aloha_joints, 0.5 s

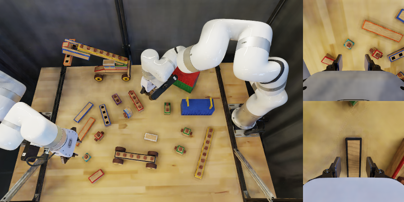R joints 190 -29 -212 62 22 39 -169, 182 -64 34, 1 0 -100, -68 73 0, 50. L joints -17 -29 -15 24 -7 50 -195, -150 269 155, 2 -4 -100, 98 -17 3, 48. Camera -350 -63 988, 44 0 -90, -4 -100 -2
[-0.293, -0.504, -0.267, 0.414, -0.121, 0.864, -3.402, 0.54, 3.315, -0.505, -3.699, 1.077, 0.391, 0.672, -2.951, 0.56]

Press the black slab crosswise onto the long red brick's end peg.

[-0.293, -0.505, -0.267, 0.413, -0.122, 0.864, -3.401, 0.55, 3.301, -0.526, -3.681, 1.076, 0.406, 0.650, -2.962, 0.55]
